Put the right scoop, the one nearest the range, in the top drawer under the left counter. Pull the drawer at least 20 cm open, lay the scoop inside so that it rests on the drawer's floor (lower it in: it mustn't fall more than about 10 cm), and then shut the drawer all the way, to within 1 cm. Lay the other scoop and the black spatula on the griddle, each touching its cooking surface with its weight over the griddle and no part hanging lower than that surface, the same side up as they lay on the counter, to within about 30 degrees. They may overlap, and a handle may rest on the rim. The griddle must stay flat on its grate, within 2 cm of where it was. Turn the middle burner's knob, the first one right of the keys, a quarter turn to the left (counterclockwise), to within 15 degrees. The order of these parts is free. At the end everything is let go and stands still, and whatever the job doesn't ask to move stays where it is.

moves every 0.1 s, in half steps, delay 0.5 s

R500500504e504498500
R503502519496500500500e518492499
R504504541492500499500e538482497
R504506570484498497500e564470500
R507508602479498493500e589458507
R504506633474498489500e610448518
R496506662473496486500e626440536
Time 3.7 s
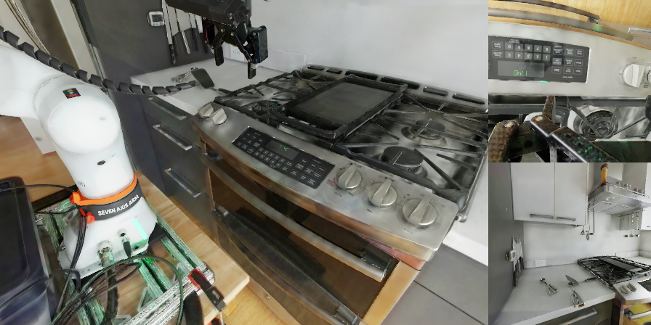C536 R493540388501596527422484560088e387477314

R478508687475494482500e634438558
R455510710477492477500e633438579
R425512727482490472500e624442601
R390516738488486468500e609448619
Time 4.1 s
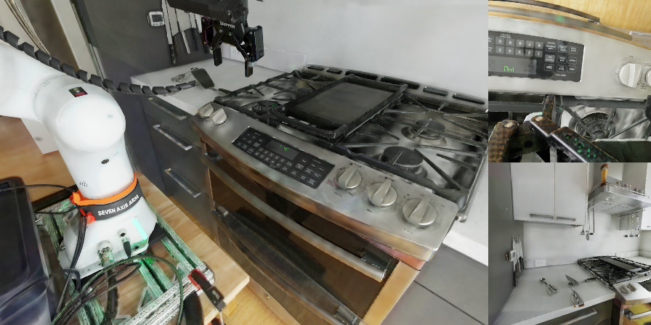C536 R491542399502598520420490560088e395474314

R353518741494484469500e591454635
R392514673497488477500e558468607
R368516664503488479500e540476612
R341518659507484479500e524482614
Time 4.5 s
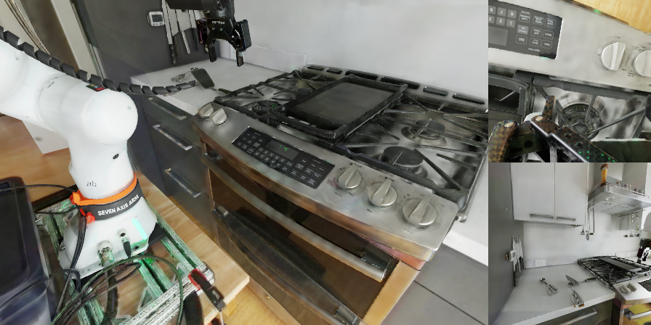C536 R483544426511599509417504556088e411468320

R291522663514480478500e512486619
R334516623512486483500e506490595
R320522608513484486500e493494593
R319522592514484489500e484498589
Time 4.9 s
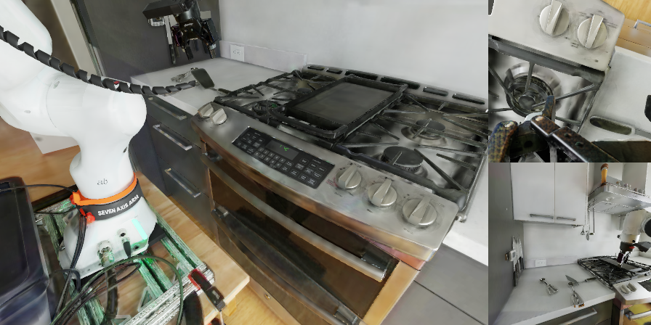C536 R461548455522597508414516548088e423462334

R300522584517482490500e475500585
R301524569517482492500e469502580
R333522550513486495500e468504567
R389514538510490498500e476504549
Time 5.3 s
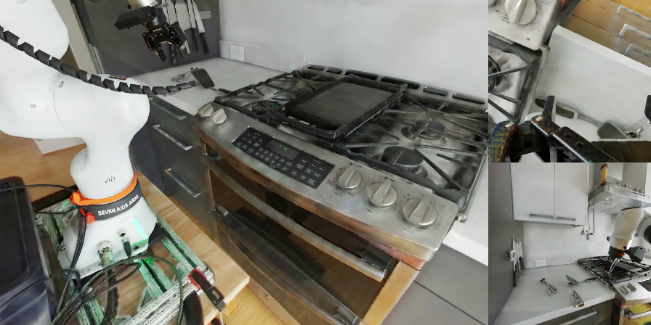C536 R432552473529594516411521540088e424460347

R445504530507496499500e485502533
R481496527507500499500
R497492523
R500490520
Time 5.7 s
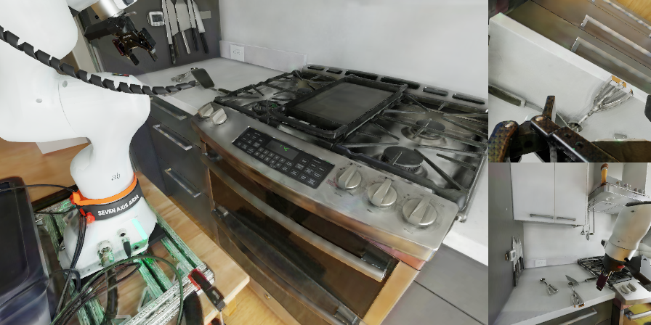C536 R402556481531592525408522532088e422460356

R499492517
R499492517
R498496514
R496498509
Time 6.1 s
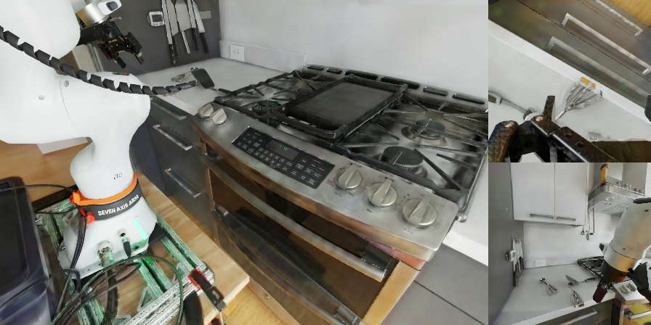C536 R395558483530591527407522531088e420460360

R496500505
hold
hold
hold
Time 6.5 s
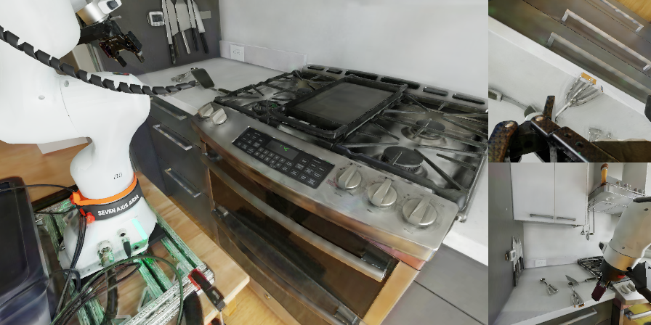C536 R396557484531591529408521532088e420460360

hold
hold
R495516506498492490500
R490532513496484481500
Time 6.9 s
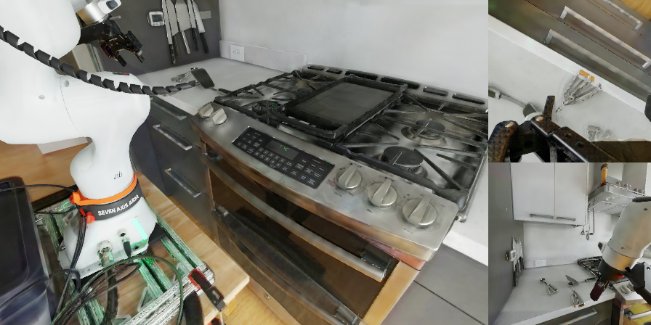C536 R395557485531591529408521532088e419461361

R474566530493468462486
R459596543490454445486
R449618556488446433478
R444628562486444428488
R447630566487444426480
R448626569488444424488
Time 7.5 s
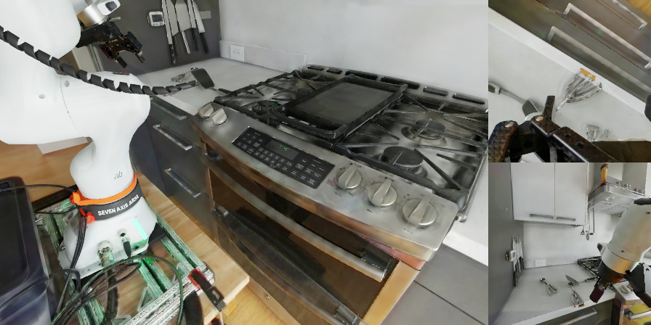C536 R395560487536588531408529526086e417462365

R453618571489446427480
R459614572490450430489
R479606576490456439486
R496600582490462445494
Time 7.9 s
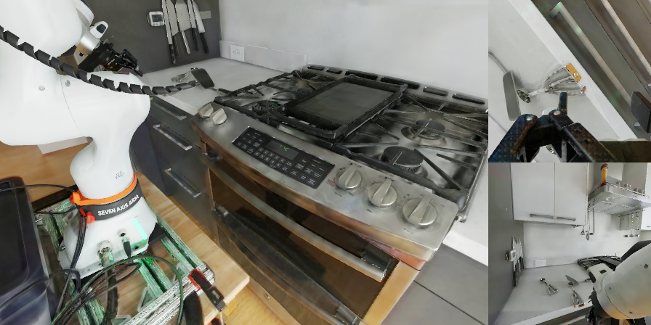C536 R387577494553574541420560496064e407467380

R528582585491476461500
R550564584494488475500
R552542569496496485500
R542528554494498493500
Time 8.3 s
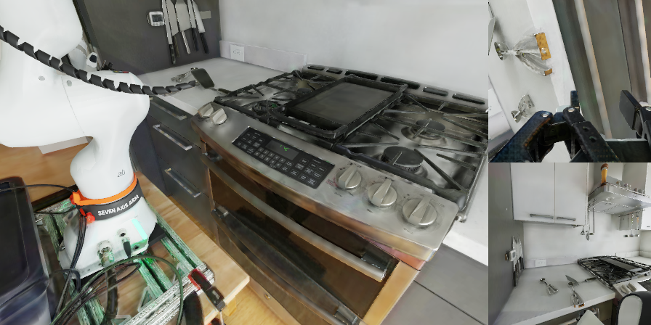C536 R380596503562555556449582475044e395478395

R525516533495498498500
R512508518494498499500
R505502509494498499500
R502502505494498499500
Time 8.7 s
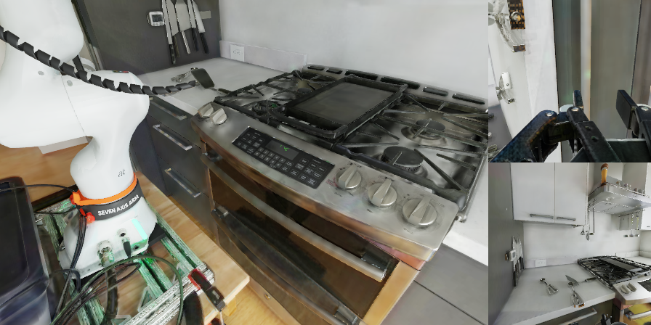C536 R386607513565546561465589470039e389489405

R503502503494498499500
R504504502493498501500
R504504502
R504502500
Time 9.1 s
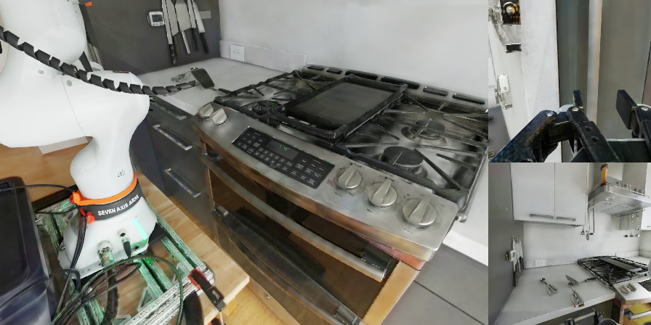C536 R388609517565545561466589470039e389492408

hold
hold
R498498495
R498498495
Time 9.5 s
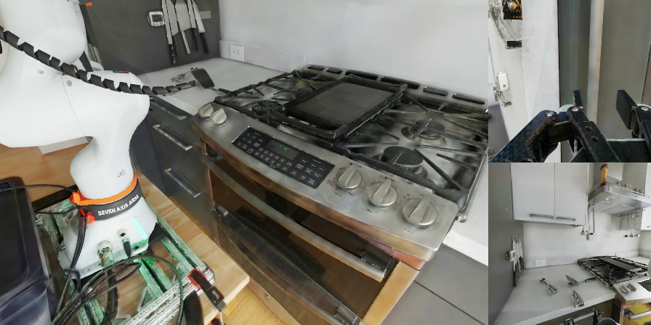C536 R388609518564546561467589468039e389492408

R500498496
R502496496
R502496496
R502496496
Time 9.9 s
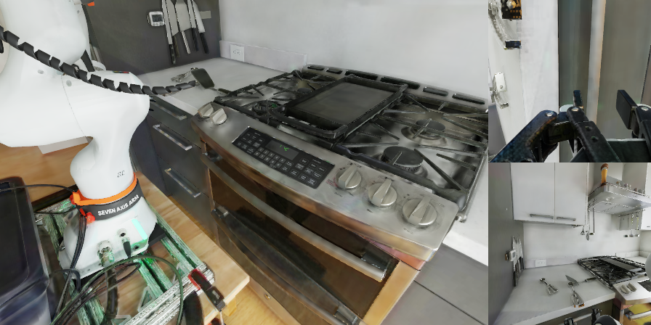C536 R389610518564547561467588467039e390492408

R502498496
R502498496
R502500496
R502500496
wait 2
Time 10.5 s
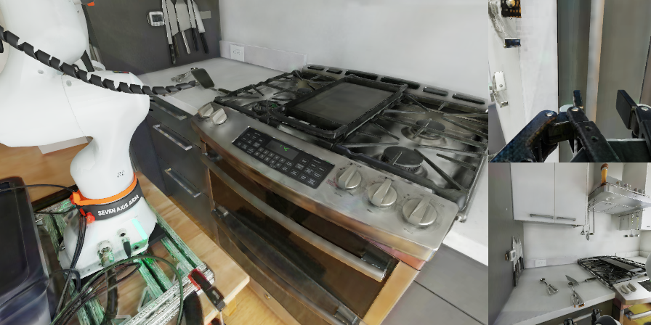C536 R388610518564547561466588467039e390492408

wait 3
R509504504
R518510513
R527516523
R533524530
R530528535501498498494
R524530539503496499494
R512524538
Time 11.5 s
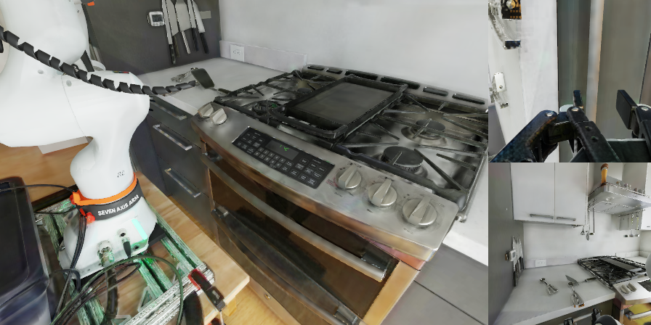C536 R389610518564547560466588467039e390492409

R500520535504494500500
R494514532504494500500
R491512529504494500500
R491512529504494500466
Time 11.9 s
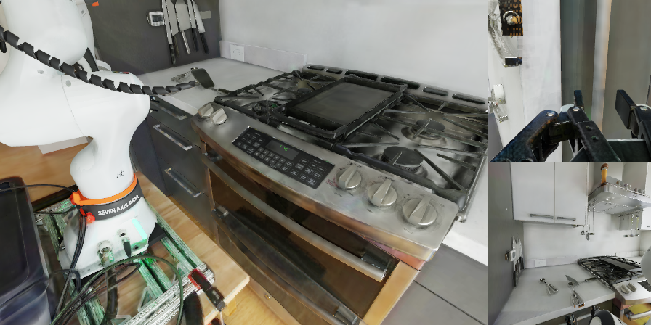C536 R395611519566548558465588467033e391493410

R494512528504494500466
R496512524504496500469
R497510516503498499479
R497504512503500499487
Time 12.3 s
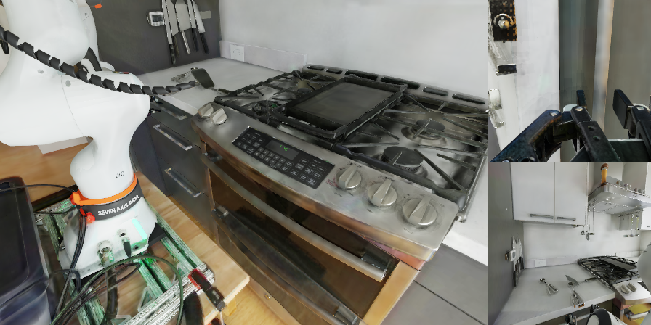C536 R396612520566548558465588467033e392494411

R497504512503500499486
R497504512503500499486
R497504512
R497504512
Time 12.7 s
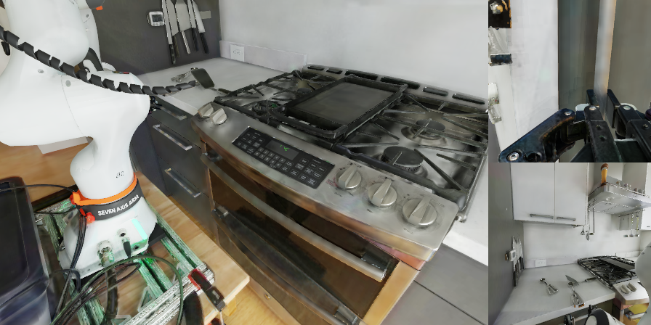C536 R395613522564548560466588466014e391495411

R497504512
R484504497
R470504484
R437504454
R405504423
R373504391
R348504369
R333504353498496505490
R329506349497494507490
R331506353496494509490
R339506360496494509490
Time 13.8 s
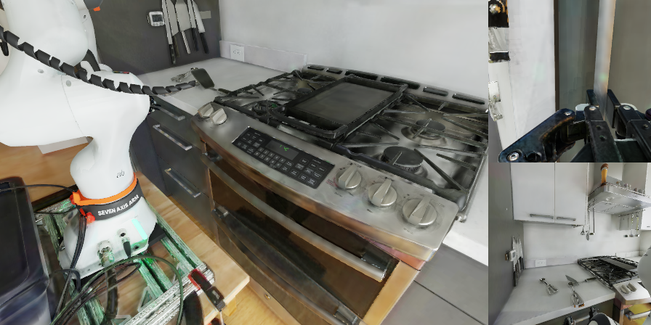C536 R391613519566545560468589468014e388495410

R356506377496494509490
R370506389496494509490
R397506417496494509490
R418506437497496507490
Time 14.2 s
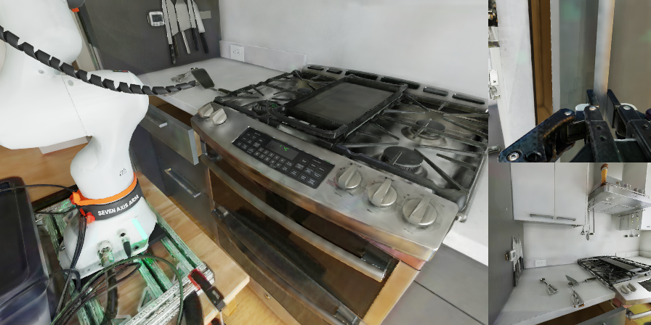C536 R373613501568543559469590469014e381494404

R445506462497496507490
R463506479497498507490
R474506490498498505490
R477506492498498505490
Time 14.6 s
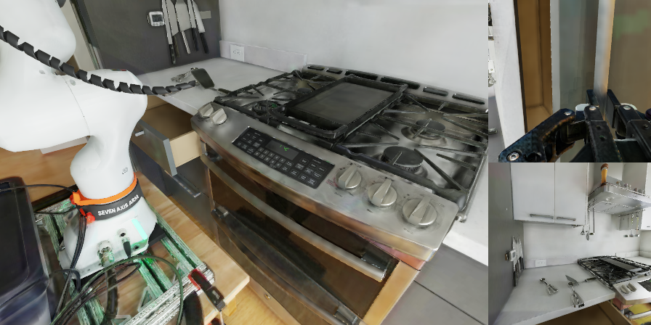C536 R356613485567544560469590469014e375493399

R479506493498498505519
R479506493498498505519
R479506493498498505519
R488502492498500504512
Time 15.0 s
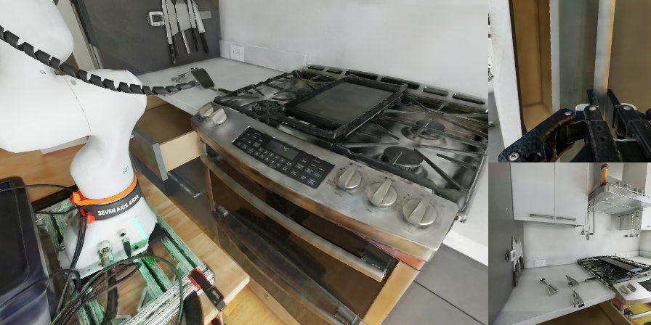C536 R352613481566544561469590469014e374493397

R498498490
R502498490
R505496494
R507496494
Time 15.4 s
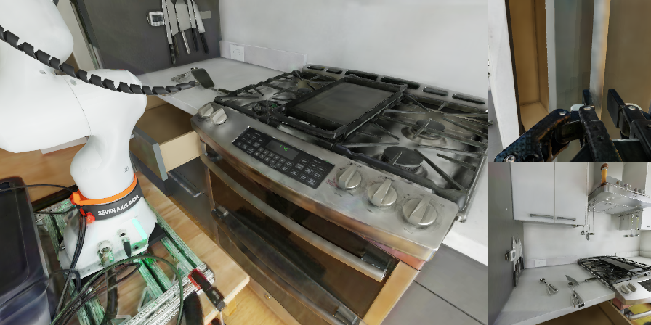C536 R350614482564546561467589468030e373493397

R507496494
R507496494
R507496494
R506496496
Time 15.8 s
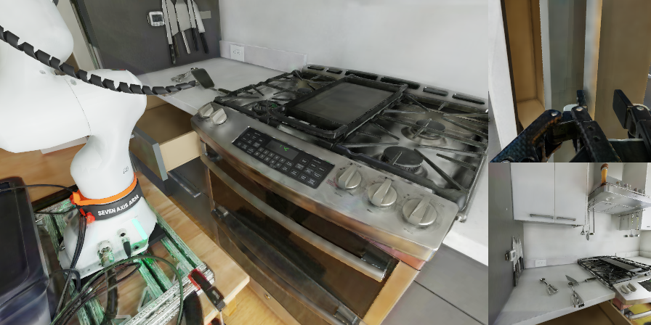C536 R349614481564547561466588467033e373493397

R506494496
R506494496
R506494496
R505494498
R503496499
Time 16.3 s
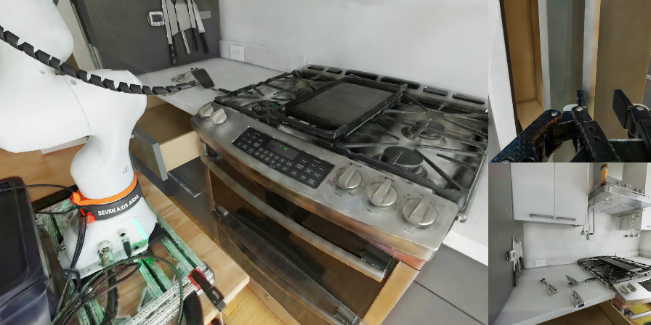C536 R349615481564547561466588467033e373493397

R503496499
hold
hold
hold
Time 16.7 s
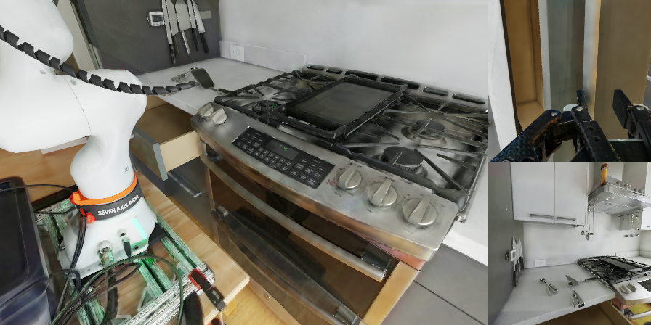C536 R349614481564547560466588467033e373493397

hold
hold
hold
R487492490
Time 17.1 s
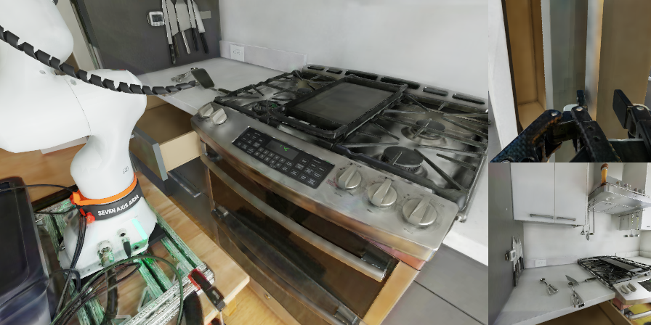C536 R350614480564547560466588468033e374493396

R477484479
R467464470497500501500
R463446466494498504500
R484412486485498513500
R509386509475496522500
R551370529467494529500
R582366541461492538500
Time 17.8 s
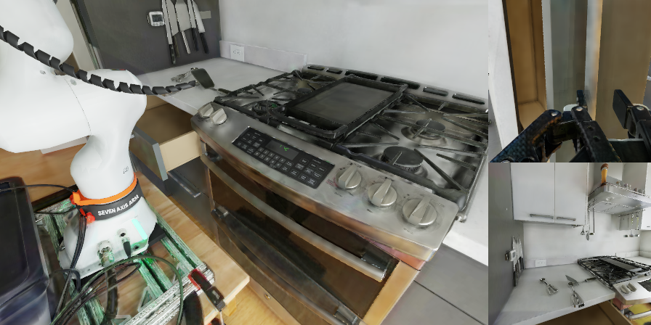C536 R348612478564548560465588467033e375491395

R624386540464492537509
R648408531467492535509
R665432523468490532514
R669446518471490531507
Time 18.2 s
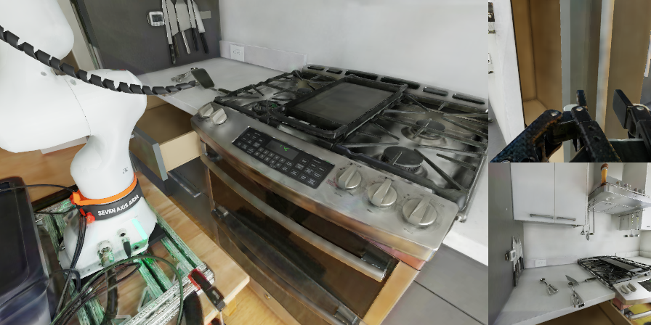C536 R345602477562555557460584463033e380484392

R670450521472490529513
R667450524474490530507
R664450529474490528512
R663450533476488529506
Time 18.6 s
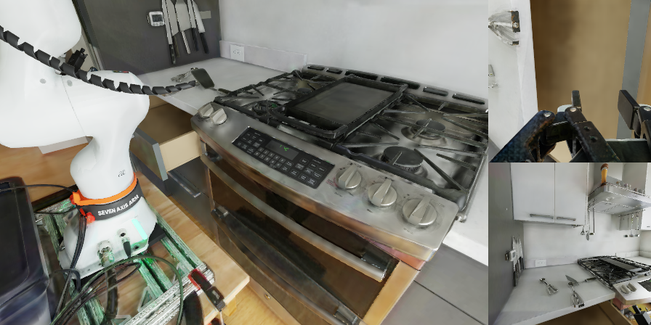C536 R367583486549575544445566448044e401469382

R663458538479488528511
R663464542479490528505
R667474548480490526500
R667478557480490524500
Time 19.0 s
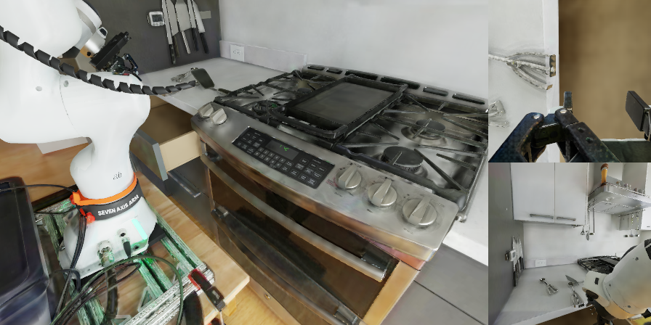C536 R395576490537587532438549439058e414464374

R671488563479490522500
R676498567478490521500
R675508574477492518500
R675514578477492518500
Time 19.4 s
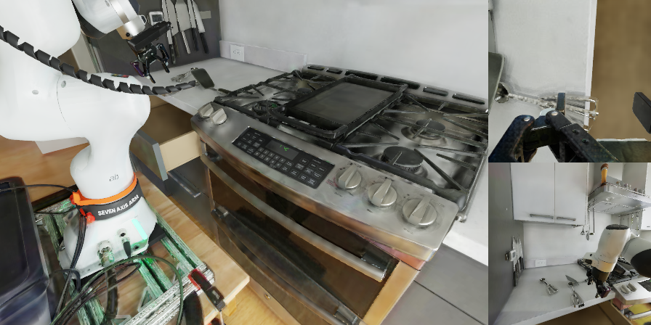C536 R421570492523595521433531433068e421462371

R656528576480492515500
R638540574484492512500
R598564566488492508500
R567580556489492504500
